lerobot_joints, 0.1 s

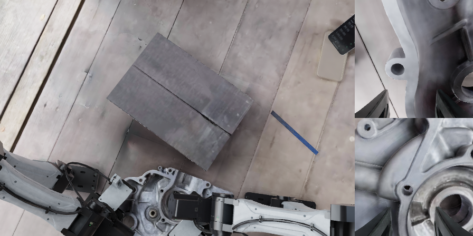R joints 93 75 40 -41 -14 -53, -55 -67 60, -26 22 -94, 54 84 4, 41. L joints -116 69 36 -57 0 -89, -71 164 50, -1 0 -100, -45 -89 0, 45. Camera 57 -12 1066, 15 2 -99, 15 -99 0
{"right_j1.pos": 93.0, "right_j2.pos": 75.5, "right_j3.pos": 40.1, "right_j4.pos": -40.7, "right_j5.pos": -14.1, "right_j6.pos": -52.9, "right_grip.pos": 42, "left_j1.pos": -115.9, "left_j2.pos": 68.6, "left_j3.pos": 36.1, "left_j4.pos": -57.5, "left_j5.pos": 0.3, "left_j6.pos": -89.0, "left_grip.pos": 45}

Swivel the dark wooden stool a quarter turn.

{"right_j1.pos": 93.0, "right_j2.pos": 74.3, "right_j3.pos": 39.5, "right_j4.pos": -41.6, "right_j5.pos": -14.4, "right_j6.pos": -52.0, "right_grip.pos": 42, "left_j1.pos": -115.7, "left_j2.pos": 68.3, "left_j3.pos": 36.2, "left_j4.pos": -58.1, "left_j5.pos": 0.0, "left_j6.pos": -89.3, "left_grip.pos": 46}
